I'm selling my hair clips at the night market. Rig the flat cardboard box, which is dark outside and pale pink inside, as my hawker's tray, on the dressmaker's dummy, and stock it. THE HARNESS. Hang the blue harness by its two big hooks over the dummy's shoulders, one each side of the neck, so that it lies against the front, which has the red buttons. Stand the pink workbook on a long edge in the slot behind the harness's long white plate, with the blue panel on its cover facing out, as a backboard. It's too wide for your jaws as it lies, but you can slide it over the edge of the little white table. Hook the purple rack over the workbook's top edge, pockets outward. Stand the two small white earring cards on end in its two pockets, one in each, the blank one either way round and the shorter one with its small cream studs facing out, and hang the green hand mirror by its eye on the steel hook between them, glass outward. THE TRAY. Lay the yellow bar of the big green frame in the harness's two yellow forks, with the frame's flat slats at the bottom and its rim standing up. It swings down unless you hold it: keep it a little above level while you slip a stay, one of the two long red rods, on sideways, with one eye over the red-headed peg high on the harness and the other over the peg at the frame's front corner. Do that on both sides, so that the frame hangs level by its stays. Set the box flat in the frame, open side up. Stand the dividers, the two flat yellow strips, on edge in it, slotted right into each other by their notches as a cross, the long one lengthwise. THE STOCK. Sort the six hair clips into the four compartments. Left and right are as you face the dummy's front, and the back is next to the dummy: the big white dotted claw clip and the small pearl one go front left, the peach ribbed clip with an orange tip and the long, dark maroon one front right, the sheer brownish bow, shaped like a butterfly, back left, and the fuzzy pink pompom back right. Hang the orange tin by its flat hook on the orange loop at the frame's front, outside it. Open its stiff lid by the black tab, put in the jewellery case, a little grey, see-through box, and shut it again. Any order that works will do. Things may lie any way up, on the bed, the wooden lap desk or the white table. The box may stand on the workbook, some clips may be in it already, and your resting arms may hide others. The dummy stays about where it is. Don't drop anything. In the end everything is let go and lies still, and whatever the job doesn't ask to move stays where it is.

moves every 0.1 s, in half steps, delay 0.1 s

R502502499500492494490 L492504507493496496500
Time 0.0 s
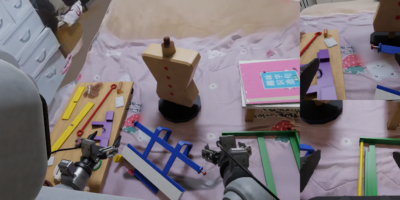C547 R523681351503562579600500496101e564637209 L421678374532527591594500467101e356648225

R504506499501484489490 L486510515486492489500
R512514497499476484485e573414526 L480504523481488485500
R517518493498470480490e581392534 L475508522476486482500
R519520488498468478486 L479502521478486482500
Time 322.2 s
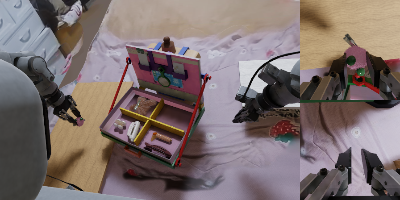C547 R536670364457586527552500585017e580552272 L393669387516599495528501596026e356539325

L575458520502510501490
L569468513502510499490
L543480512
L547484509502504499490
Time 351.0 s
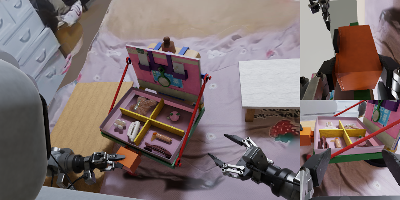C547 R515654335435520573573488567075e566616194 L439682345600500496500600500048e341597330

hold
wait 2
L500500500500500500514
L500500500500500500514
L500500500500500500512
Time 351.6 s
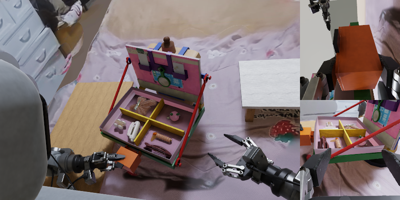C547 R515654335435520573573488567075e566616194 L439681345600500496500600500052e341597330

hold
hold
hold
hold
L473500500
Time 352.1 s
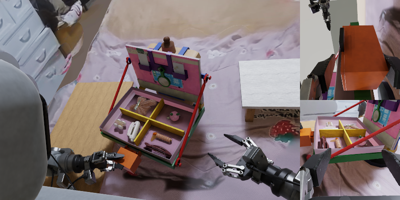C547 R515654335435520573573488567075e566616194 L439681345600500496500600500060e340596330

L446500501
L432506501495496510500
L435508498489494520500
L444502494487492525500
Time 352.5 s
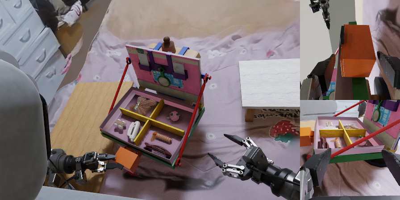C547 R515654335435520573573488567075e566616194 L429682345600504497496600497060e336593326

L453500489483490528500
L459496487481488528500
L459494487481488528500
L459492489483490528500
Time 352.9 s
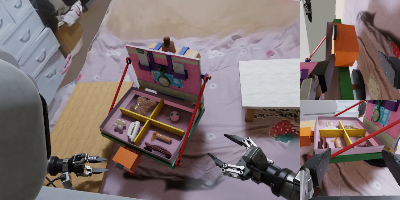C547 R515654335435520573573488567075e566616194 L419684343596526502474595483060e326582312

L462492490485490527500
L464490492485488525500e496434464
L467490493485488525500e541386546
L453502483481492533500
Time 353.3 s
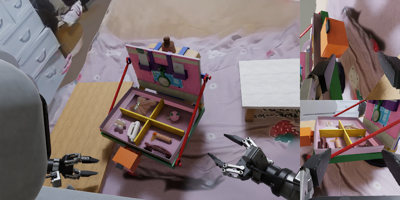C547 R515654335435520573573488567075e566616194 L409684343587548506456584468060e323569300

L453506474479492533500
L453504476480492531500
L454504480482492530500e572414547
L454504480480490531500e579422550
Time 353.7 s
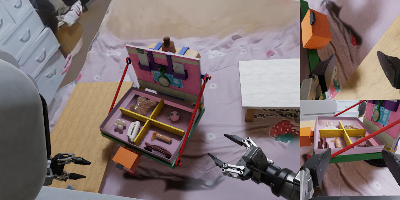C547 R515654335435520573573488567075e566616194 L400685341576565505443569455060e333551308

L455506476480490531500
L455506476480490531500
L454504478480492531500
L454502480480492531500
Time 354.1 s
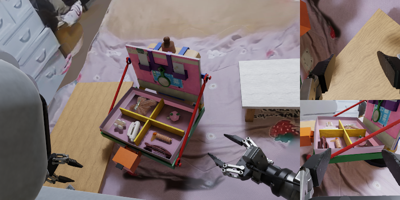C547 R515654335435520573573488567075e566616194 L390686338559581500434548442060e349537317

L454504478480490531500e586464537
L456504478480490531500
L458504477481492528500
L472502483487496519500
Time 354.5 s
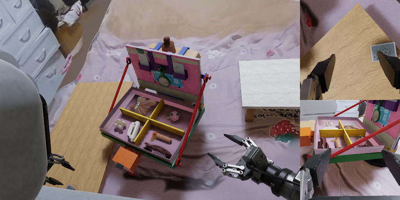C547 R515654335435520573573488567075e566616194 L381687336540592493431524432060e365530323

L477502486489496514500
L477504486489496514500e521496506
L478502488490496515500e515496502
L484500496493496511500
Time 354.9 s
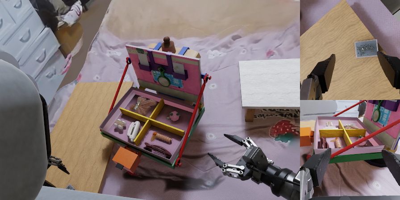C547 R515654335435520573573488567075e566616194 L375687333528595486432509427060e373529327

L493500498495498506500
L490502495496498507500
L486500494495498510500e504496499
L485500492493498511500e499496496
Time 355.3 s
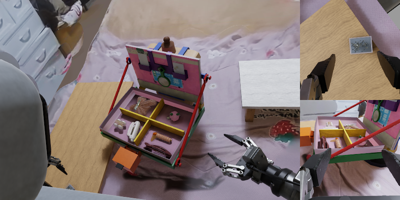C547 R515654335435520573573488567075e566616194 L373687333523596484433504426060e375528327

L493500498495498506500
hold
hold
hold
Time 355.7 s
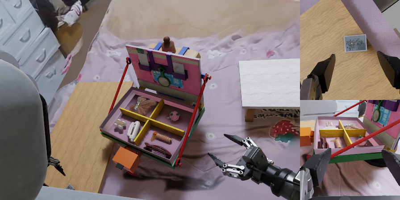C547 R515654335435520573573488567075e566616194 L371687332520596481434499425060e375529328

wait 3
L505522494
L510544491501498502500
L513550486
L514542485e461532509
L513538486e458530506
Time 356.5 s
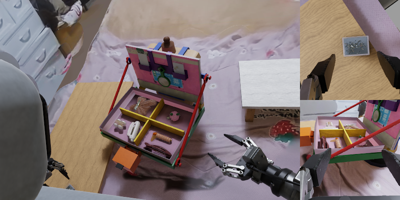C547 R515654335435520573573488567075e566616194 L372696330518597482434498425060e373534331

L512538492
L505524496501500498460
L502508499499500498460
L501500502500498500460
